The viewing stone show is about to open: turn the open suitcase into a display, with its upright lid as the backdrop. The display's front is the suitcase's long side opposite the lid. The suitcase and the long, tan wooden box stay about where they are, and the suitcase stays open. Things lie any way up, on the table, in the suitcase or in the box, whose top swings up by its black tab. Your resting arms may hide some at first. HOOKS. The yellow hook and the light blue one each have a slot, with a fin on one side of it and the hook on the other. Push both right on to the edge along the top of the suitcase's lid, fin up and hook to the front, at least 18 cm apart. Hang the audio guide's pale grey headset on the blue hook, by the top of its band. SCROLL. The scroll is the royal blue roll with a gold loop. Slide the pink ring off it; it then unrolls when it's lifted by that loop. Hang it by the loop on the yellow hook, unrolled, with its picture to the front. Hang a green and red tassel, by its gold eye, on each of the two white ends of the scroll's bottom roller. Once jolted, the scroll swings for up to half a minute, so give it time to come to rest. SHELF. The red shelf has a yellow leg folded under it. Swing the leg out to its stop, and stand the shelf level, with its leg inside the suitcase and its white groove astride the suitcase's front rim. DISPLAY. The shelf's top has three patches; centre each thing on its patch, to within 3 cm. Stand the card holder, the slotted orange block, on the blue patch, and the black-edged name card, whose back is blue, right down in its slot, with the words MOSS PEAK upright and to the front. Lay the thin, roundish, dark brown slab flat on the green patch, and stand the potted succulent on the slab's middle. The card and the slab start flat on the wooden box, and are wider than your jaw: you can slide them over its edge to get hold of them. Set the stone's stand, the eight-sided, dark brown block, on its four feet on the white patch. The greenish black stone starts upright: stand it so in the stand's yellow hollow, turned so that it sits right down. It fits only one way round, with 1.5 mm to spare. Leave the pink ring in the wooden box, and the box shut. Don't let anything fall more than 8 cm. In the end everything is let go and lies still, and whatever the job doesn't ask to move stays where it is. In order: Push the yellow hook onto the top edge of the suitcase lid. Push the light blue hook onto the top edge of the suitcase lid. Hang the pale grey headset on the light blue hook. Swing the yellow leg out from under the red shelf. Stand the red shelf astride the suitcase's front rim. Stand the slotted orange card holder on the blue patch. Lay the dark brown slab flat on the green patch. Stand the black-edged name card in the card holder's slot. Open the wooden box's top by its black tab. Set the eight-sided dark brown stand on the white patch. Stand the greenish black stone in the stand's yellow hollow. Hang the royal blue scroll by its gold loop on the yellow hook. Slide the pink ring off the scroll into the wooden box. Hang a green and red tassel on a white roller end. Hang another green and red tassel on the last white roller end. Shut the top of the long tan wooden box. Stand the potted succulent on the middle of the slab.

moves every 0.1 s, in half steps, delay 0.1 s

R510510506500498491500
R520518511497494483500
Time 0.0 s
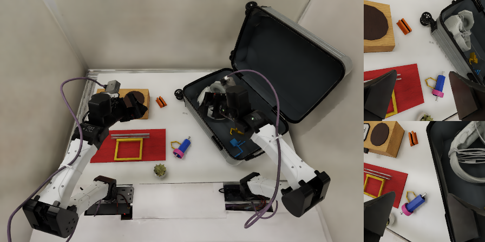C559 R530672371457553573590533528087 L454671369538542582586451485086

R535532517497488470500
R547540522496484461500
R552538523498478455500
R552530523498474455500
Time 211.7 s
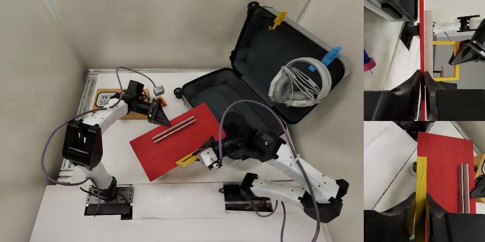C559 R512667312416550480454452574015 L490680354596518480513404477006

R502498495497496499518 L499502503
R505520502491504489500 L506488490497506495494
R505540509486508480500 L513480479492510491494
R506544510485510478500 L511478480492510491494
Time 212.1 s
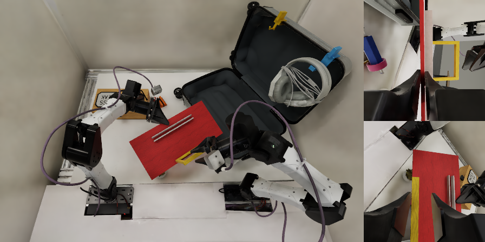C559 R511661310413543477454443569033 L488683358596523486519406473006

R508540509486510480500 L510478481492510491494
R533518514491510484500 L507478484492508491494
R555494517494508490500 L503480489492506491494
R571474520499506494500 L501482493493504492494
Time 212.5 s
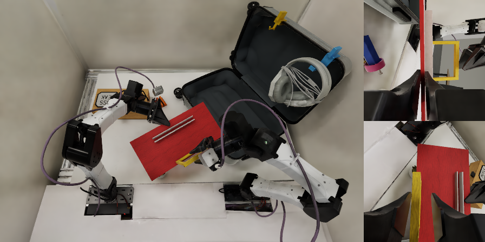C559 R514666313416550479453452574033 L490682356596522483517405474006

R572462510 L500486496494504494494
R559462490496498505500 L501492497
R548464475491504508500 L500496500
R542464469484516512500 L503488505510500497494
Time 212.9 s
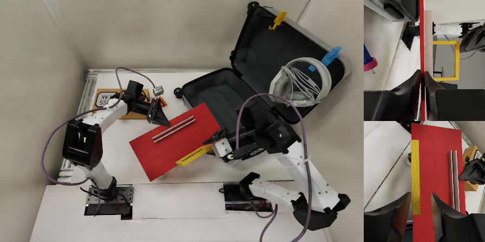C559 R523659317414550485459452577033 L490680355596518481514404477006

R543456474481528515500 L506480510519502494494
R542454481479536516500 L508466514533504488494
R536460487477538516500 L512452516544504484494
R530478497470538512500 L512446516551506480494
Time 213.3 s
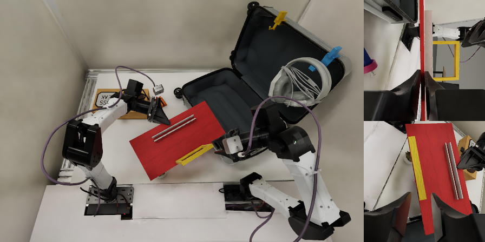C559 R530653316410544499476453585033 L490678356597516481510405471006

R526492506465540511500 L512442514555506480494
R526500513464542509500 L510432513560506480494
R524504510465540511500 L509426511565506477494
R523510512465540511500 L508426509568506478494
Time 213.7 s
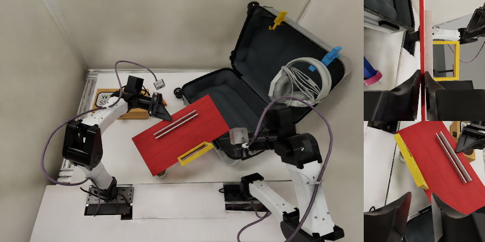C559 R535653320410542515499465593033 L492672358597512480501411455006

R523516517463540512500 L509428508568504478494
R523524517460540511500 L509432511569502479494
R522528519460540511500 L509434511569502479494
R524530518461538513500 L510436513570500481494
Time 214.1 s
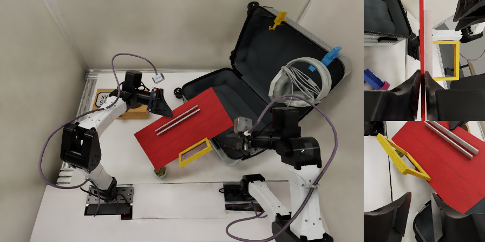C559 R539654325414542529521479595033 L494665359597507477491423437006

R525530520461540513500 L511436515572500480494
R527530524464542513500 L511440515572498480494
R525532520463540516500 L510440513572496480494
R529532523465540515500 L508440514572496480494
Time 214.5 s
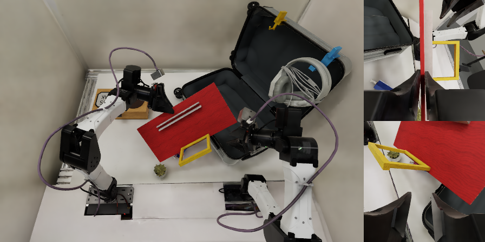C559 R544658329419544539542496591033 L495660360597504475483439422006

R531530526468542516500 L508440514573494479494
R531530526469542518500 L509440516575494478494
R533532525469542518500 L512442516575494478494
R535530526471542518500 L512442516575492478494
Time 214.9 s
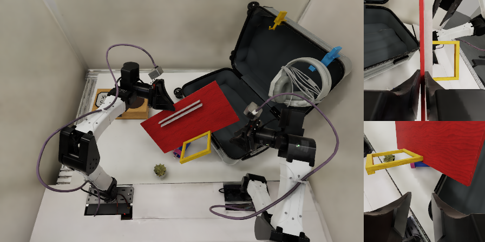C559 R549662333426545550561514578033 L496656360596503473476460412006

R536528528473542518500 L513442518575492478494
R538530527474542519500 L511440519577490477494
R539530528474542519500 L512438521577490477494
R543532526475544521500 L512440521578488475494
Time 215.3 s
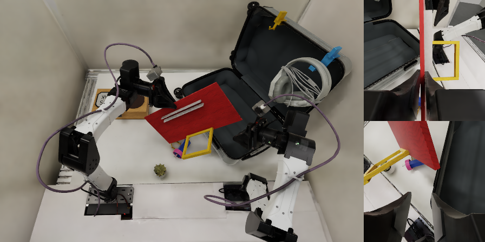C559 R555666336434547559574529560033 L497653360595502470471482406006

R543532526475544521500 L512440521578488475494
R546532524476544523500 L513442523578488475494
R546530524476544523500 L515444522575486474494
R548530524479544523500 L516444523577486473494
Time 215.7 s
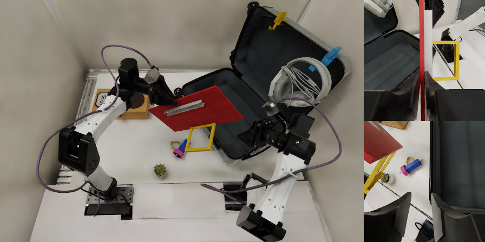C559 R562669339444548568582542538033 L499649361595501468468505406006

R547532522480544525500 L517442525578484472494
R550532520480544525500 L516446528577484470494
R551532517480544525500 L517446530577482470494
R551530517483544526500 L518450531576482468494
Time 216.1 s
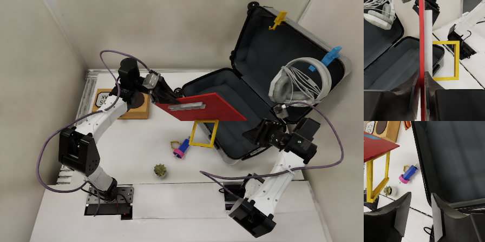C559 R569673342454549574582555514033 L500647361594501465466530411006

R552532514484544528500 L521456534575482469494
R553532512485544527500 L523462537574480468494
R553530512486544528500 L525472541571480467494
R553530509487544530500 L531482547571478467494
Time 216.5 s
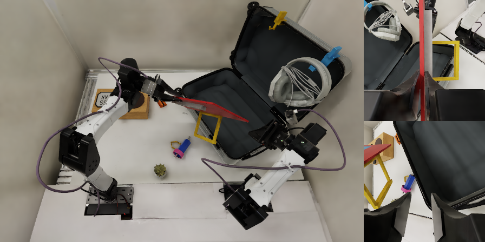C559 R576676343465550579575566491033 L502644360592501462467554422006

R552530507489544529500 L534498552570478465494
R553530504490544531500 L538516554565478465494
R553530504492544530500 L540526558565478465494
R554530502493544532500 L544532558566476463494
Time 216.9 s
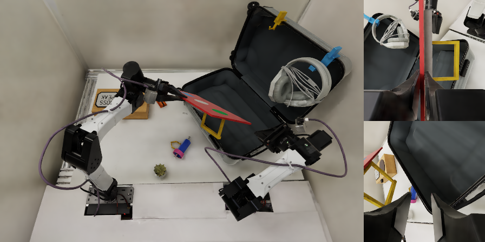C559 R584680343477551583560575471033 L506648362591501459471572437006

R554528502494544531500 L547534558570474461494
R539522501497530523500 L548542556571472460494
R522514502499516514500 L549546558570470458494
R508510502501506506500 L537526557559466462494
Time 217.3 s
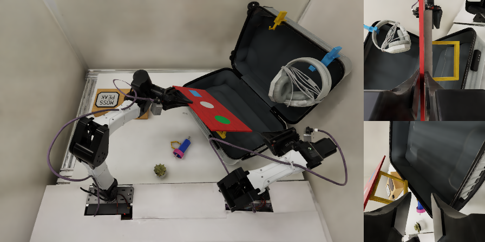C559 R590682343485551585544580460033 L512659363589501455476585454006

R504508502 L536526560556462461494
R504508502 L538526559558460460494
R503510501 L537522562556458461494
R503508501 L537536562554454462494
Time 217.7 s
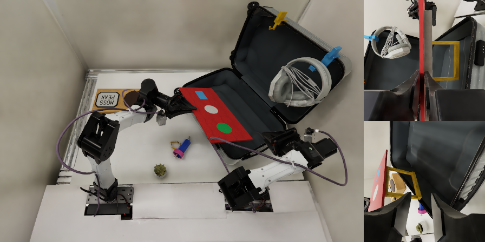C559 R591683343485551585543581459033 L517670363588500453482593468006

L534538561554452462494
L532534560554452462494
L525512560548454466494
L520502560546454467494
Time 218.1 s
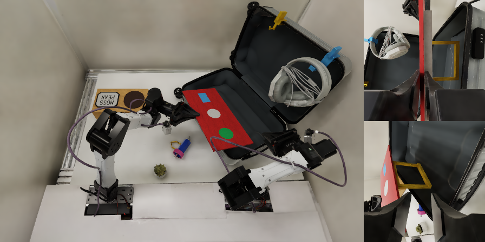C559 R591684344486551585543581459033 L521682363589500455489597478006

L515492556544454468494
L513490555545454470494
L512496553540456473494
L512492553536456475494
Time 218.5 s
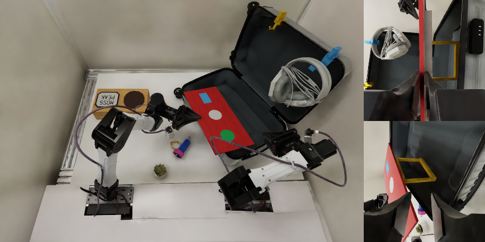C559 R591684344486550585542581459033 L522686364591499458494599485006

L509486552536458475494
L509486552534458474494
L508484551534458474494
L508486551533458477494
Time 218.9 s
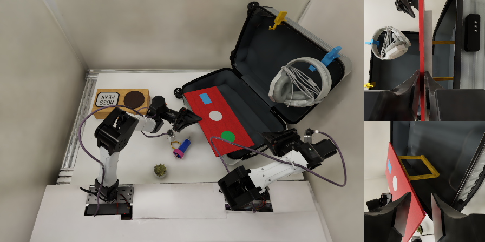C559 R591684344485550585542581460033 L524689364591499459497599490006

L505480550531458478494
L504472551531460478494
L502470552527460478494
L502470552525462479494
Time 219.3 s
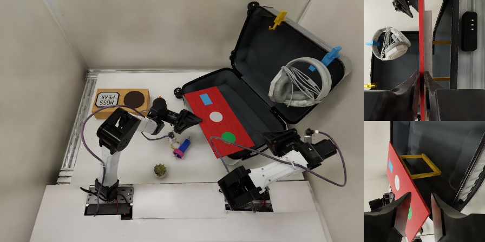C559 R591684344485550585542581460033 L525691363591499460498600493006

L501470550525462479494
L501468550523462480494
L503466549523462480494
L502468547518466483494
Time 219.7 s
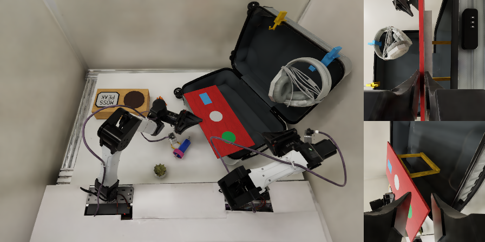C559 R591684344485550585542581460033 L524691364593498463501600497006

L502468545514470485494
L504474539510474490494
L503480533505478493494
L502488529500482496494
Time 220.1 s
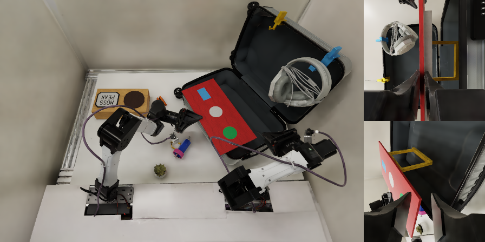C559 R591684344485550585542581460033 L525688367595495469506600504006

L500490521498486497494
L501492513499492498494
L499494507
L501496502
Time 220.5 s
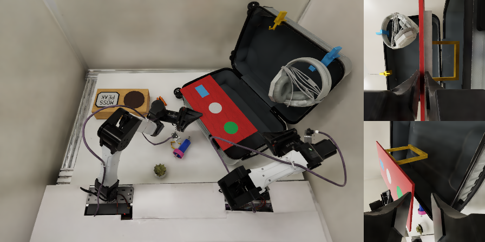C559 R591684344485550585542581460033 L525688370597494475507600505006

L499496498
L499496498
L499496498
L499496498
L501496497
L499496498
L499496498
L499496498
L499496498
L499494498
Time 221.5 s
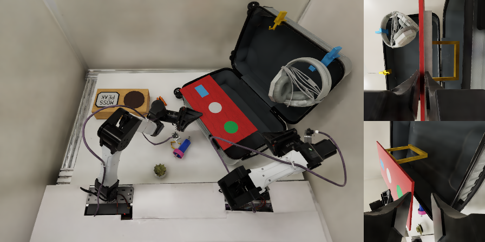C559 R591684344485550585542581460033 L525688370597494476507600504006

L501494497
L499494498
L499494498
L500492500
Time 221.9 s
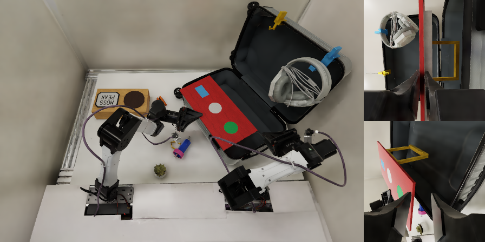C559 R591684344485550585542581460033 L525688370597495475506600503006

L500492500
L500494500
hold
hold
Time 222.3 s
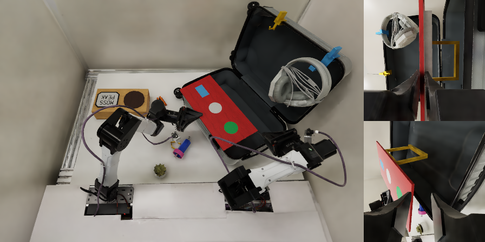C559 R591684344485550585542581460033 L525687370597494475507600504006

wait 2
L497506506
L493512508500498500494
L492520509
L488530511
L488538511498498501494
L489550509
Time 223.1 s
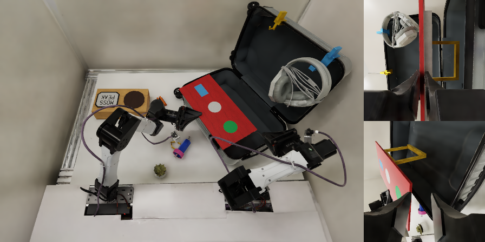C559 R591684344485550585542581460033 L524686371597494475508600505006

L491560508495500503494
L491568508493500504494
L491568508491500505494
L490562506493498504494
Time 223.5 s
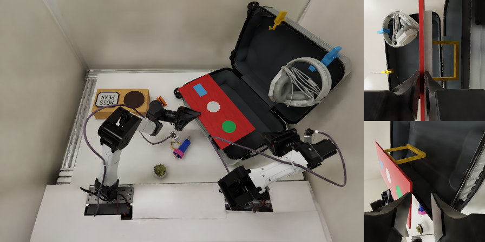C559 R591684344485550585542581460033 L523689372597494475508600506006

L491560505493498504494
L491560505493498504494
L492562502491500505494
L492558502491500505494
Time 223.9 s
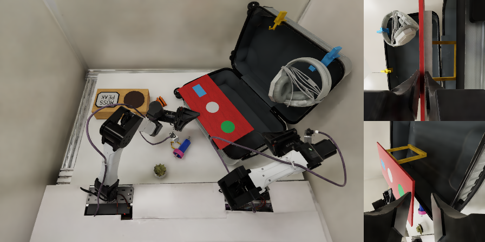C559 R591684344485550585542581460033 L522691372597493475508599507006

L494552501491498505494
L494548501491498505494
L494546501491498505494
L496546500491498505494
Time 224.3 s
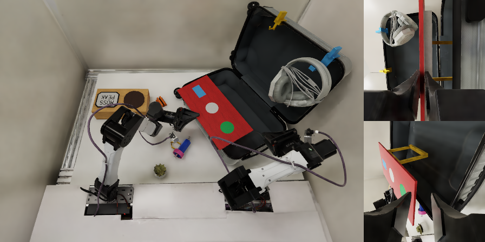C559 R591684344485550585542581460033 L522692372597493475508599506006

L496544500491498505494
L496534500493498504494
L498516501
hold
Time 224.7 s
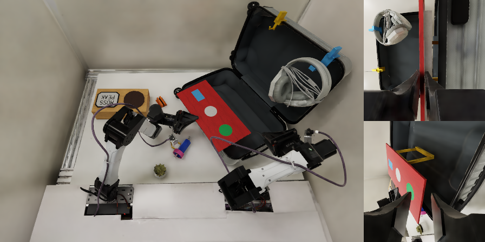C559 R591684344485550585542581460033 L521699372597495476505600502006

L499492503
L501494502
L501494502
L502496503
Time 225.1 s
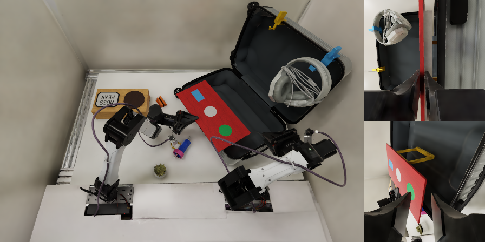C559 R591684344485550585542581460033 L521698372597495476506600502006

L501496502
L501496502
L502496503
L501496502
L501496502
L501496502
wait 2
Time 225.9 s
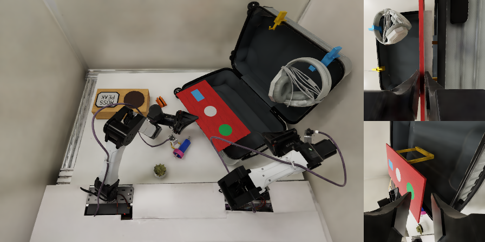C559 R591684344485550585542581460033 L521698372597495476506600503006

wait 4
L500502500
L502506499
L503512498
L504516495500502500494
L506520494
L505526493
L507532492499504503494
L507532492
L507532492
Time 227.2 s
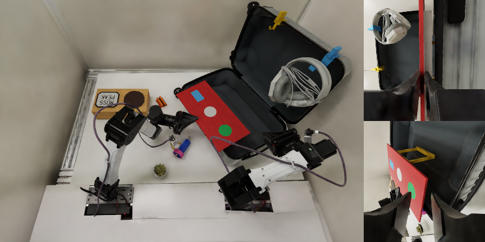C559 R591684344485550585542581460033 L521700372597495476506600503006

L507534492
L508534491
L508538491
L508542491498504504494
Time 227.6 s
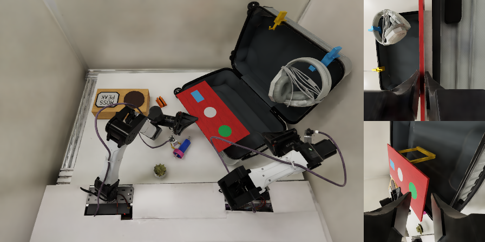C559 R591684344485550585542581460033 L521701372597494476507600504006

L509544492496504505494
L508538493496504505494
L507526492497504502494
L507526492497504502494
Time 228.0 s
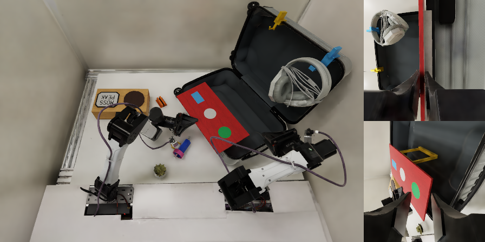C559 R591684344485550585542581460033 L521703372597495476506600504006

L507526492497504502494
L507526492496504505494
L505524493496504505494
L504524495494502506494
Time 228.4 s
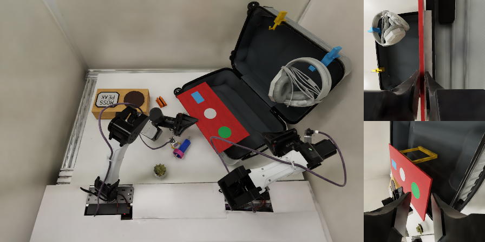C559 R591684344485550585542581460033 L521703372597494476507600505006

L502524496494502506494
L502524496494502506494
L500500500500500500494
hold
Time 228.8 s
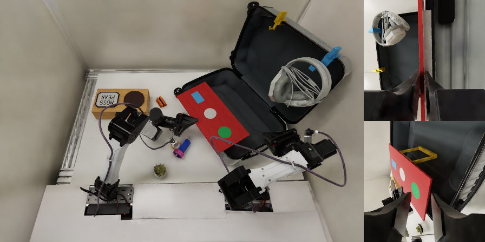C559 R591684344485550585542581460033 L521703372597494476508600506006

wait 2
L500500500498500504494
L502500499496500505494
L501498497493502508494
L502496496491502512494
L502494496487502514494
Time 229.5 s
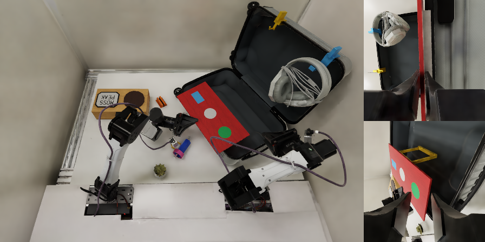C559 R591684344485550585542581460033 L521703372597495475507600506007

L502494495486502515494
L502494495486500512494
L501496493490500510494
L499496494491500508530
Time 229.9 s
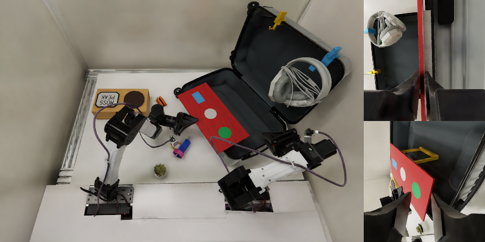C559 R591684344485550585542581460033 L522703372597499475502600503007

L499496494491500505530
L499496494491500505526
L497494495491500505500
L495494496493500504500
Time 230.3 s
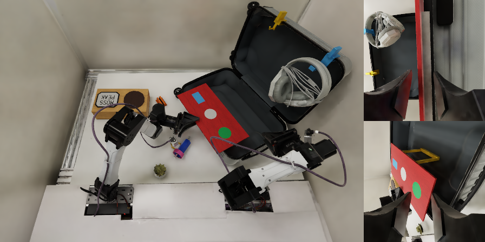C559 R591684344485550585542581460033 L523702371597500475501600503035

L495498496495500503500
L495508496494500501500
L480512505
L461508513
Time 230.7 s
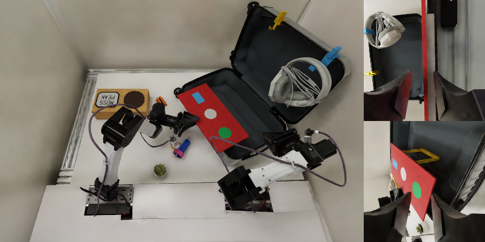C559 R591684344485550585542581460033 L522702371597500475500600501035

L445500520
L437494519
L444488511
L457460501503506498500
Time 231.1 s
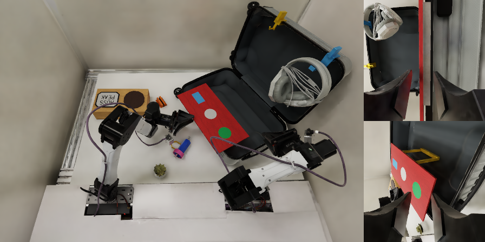C559 R591684344485550585542581460033 L514703375598501479499600498035

L464432497506508499500
L474438494504508500500
L483462494503506501500
L491498496
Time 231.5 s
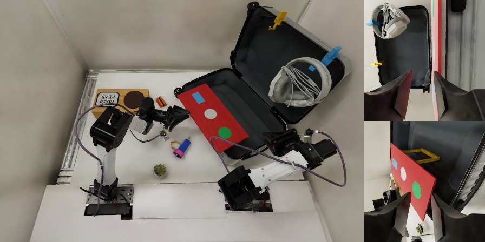C559 R591684344485550585542581460033 L510692375597500478501600502035

L495518498497506502500
L495516498
L495514498
L496512500
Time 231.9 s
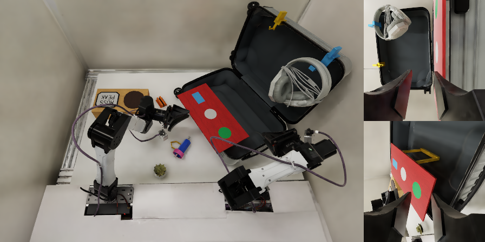C559 R591684344485550585542581460033 L510693374597500476500600501035

L497512502
L499508503
hold
L502496503
